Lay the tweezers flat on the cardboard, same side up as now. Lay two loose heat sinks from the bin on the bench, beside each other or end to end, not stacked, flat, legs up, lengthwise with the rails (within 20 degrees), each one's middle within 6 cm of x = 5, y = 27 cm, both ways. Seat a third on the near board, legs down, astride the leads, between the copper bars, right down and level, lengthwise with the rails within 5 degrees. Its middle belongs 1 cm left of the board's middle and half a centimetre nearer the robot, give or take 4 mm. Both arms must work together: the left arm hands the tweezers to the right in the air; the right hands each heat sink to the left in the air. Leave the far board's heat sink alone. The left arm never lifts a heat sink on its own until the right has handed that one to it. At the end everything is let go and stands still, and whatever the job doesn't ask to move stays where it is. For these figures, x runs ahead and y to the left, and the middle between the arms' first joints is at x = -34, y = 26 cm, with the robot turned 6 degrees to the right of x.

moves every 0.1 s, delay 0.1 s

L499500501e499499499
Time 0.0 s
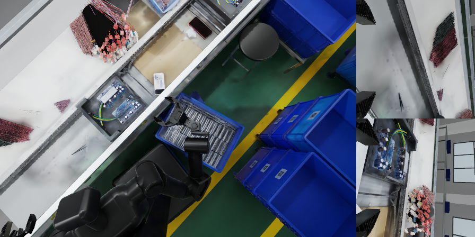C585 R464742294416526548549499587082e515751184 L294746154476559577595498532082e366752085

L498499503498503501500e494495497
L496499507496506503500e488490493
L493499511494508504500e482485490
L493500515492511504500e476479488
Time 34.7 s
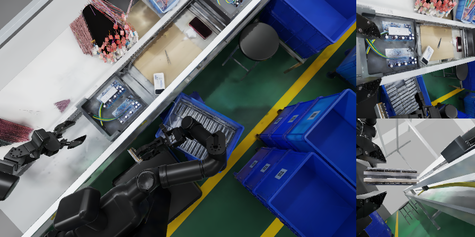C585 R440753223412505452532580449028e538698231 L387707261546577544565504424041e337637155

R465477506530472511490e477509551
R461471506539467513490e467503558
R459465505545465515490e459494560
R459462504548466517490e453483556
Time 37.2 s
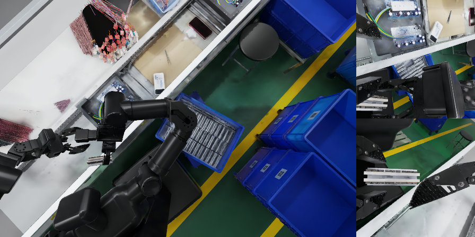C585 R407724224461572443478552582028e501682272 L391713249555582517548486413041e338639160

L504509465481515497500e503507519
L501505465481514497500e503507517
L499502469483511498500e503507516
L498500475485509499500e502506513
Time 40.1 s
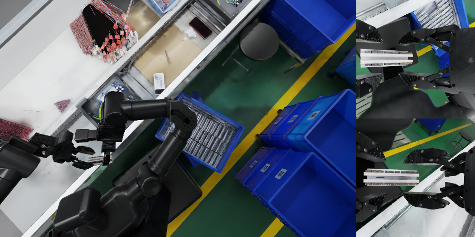C585 R407724224461572443478553582035e501682272 L395722223558574466520447418028e338645171

hold
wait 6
R504494505e502499499
R510482515e505497497
R510476518e505497496
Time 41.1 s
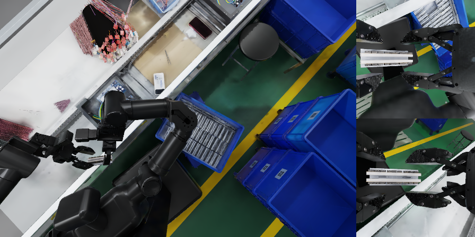C585 R409723225462573443478553582036e501682272 L395722223558574466520447418028e338645171

R504485511e504499498
R501495502
hold
hold
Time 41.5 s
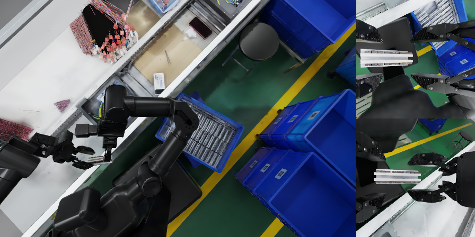C585 R410718229461573443478552582036e502681272 L395722223558574466520447418028e337645170

hold
L496504503502499500490e497502498
L483516513506496501490e487508495
L464531524511492501490e473518491
L448546531515489501490e463527486
L437559531517486501490e457536481
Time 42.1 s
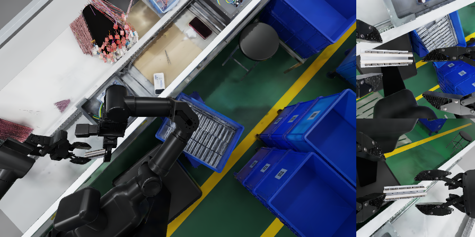C585 R410718229461572443478552582036e502681272 L385731231558579481527459413028e331650168

L432569527517483501490e455543475
L431575518516481501490e458548470
L435577506515481501490e463549465
L443576495513482501490e470548463
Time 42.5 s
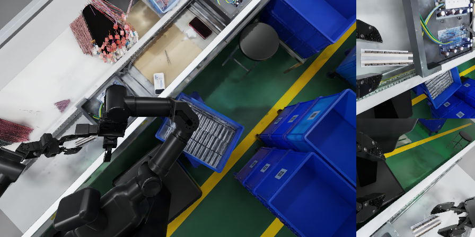C585 R410718229461572443478552582036e502681272 L357758243555581517550484415028e314666157

L454569486511483501490e478544464
L466558481508486500490e485537467
L478543481505489500490e491528473
L488526486503493500490e495517483
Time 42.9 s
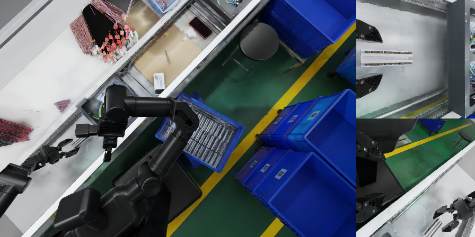C585 R410718229461572443478552582036e502681272 L338784239546578542568499427028e306682144

L498510494e498507493
L500502499
hold
hold
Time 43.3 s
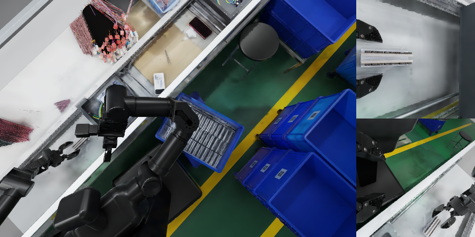C585 R410718229461572443478552582036e502681272 L336789236545577545571500430028e304686140

hold
L501505501
L501511501
L500514500
L500509500
L500505500
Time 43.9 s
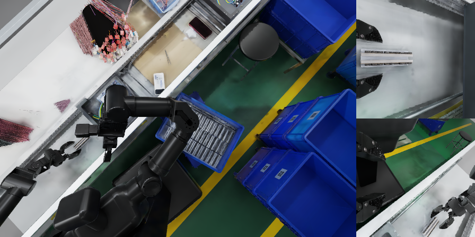C585 R410718229461572443478552582036e502681272 L336792236545577545571500430028e304688141

L499504500
L499505500
L500505500
L500503500500500500515
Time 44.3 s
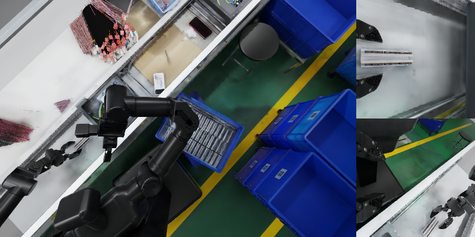C585 R410718229461572443478552582036e502681272 L336794236545577545571500430028e304689142

L500502500500500500515
L499501500500500500513
L499502500499500501506
hold
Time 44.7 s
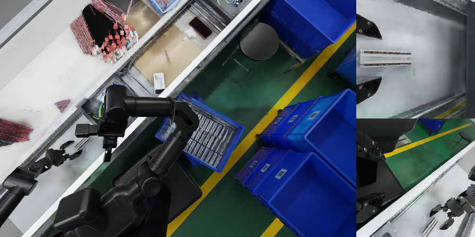C585 R410718229461572443478552582036e502681272 L336794236545577545571500430040e304689142

hold
hold
hold
L499494499
L498488498
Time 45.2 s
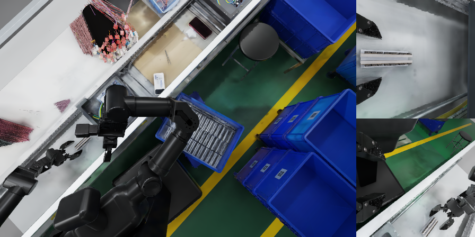C585 R410718229461572443478552582036e502681272 L336794236545577545571500430041e304688142

L499489498
L498490497
L498488495
L497486496
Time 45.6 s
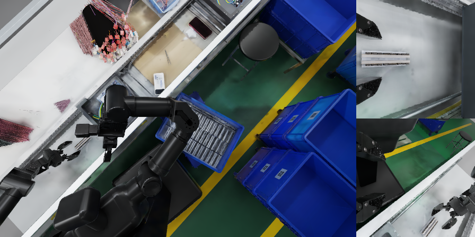C585 R410718229461572443478552582036e502681272 L335789236545577545571500430041e304686140

L498487497
L499493498
L500499498
L500501498
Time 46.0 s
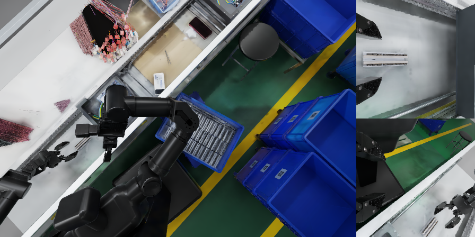C585 R410718229461572443478552582036e502682271 L335785235544577545571500430041e305684137

L500501498
L500501498
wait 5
R500503502497502500500e504503499
R500510506491507498500e512512496
R502522512484514496500e522522491
R506533517476520495500e532530483
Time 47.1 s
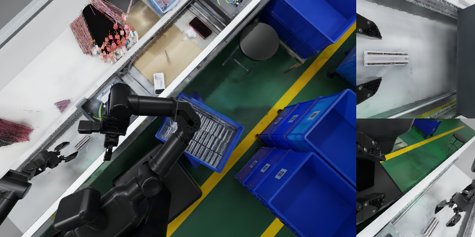C585 R410720230457568440484560579036e506685269 L335785235545577545571500430041e305684137

R512544519471525494500e540533473
R518552518469529492500e543531464
R526558515468531491500e543525455
R533561509469531492500e541519449
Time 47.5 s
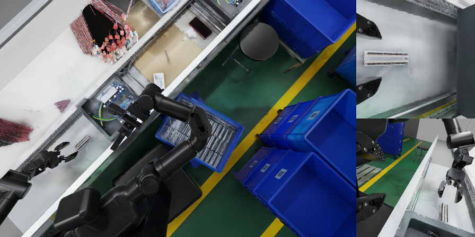C585 R414735238441549436511584554036e520696260 L335785235545577545571500430041e305684137

R538560502471531492500e536511445
R539554495475528492500e529503446
R537545491480524493500e522497452
R530533491486519495500e515494462
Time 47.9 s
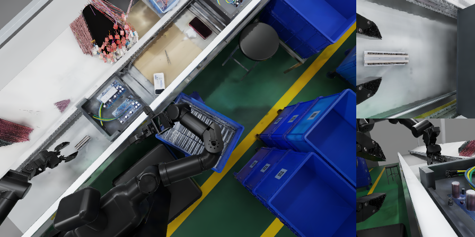C585 R430760240417532453535594503036e536701237 L335785235545577545571500430041e305684137

R519520493491511496500e508495477
R507507495496504498500e503498491
R502502499
hold
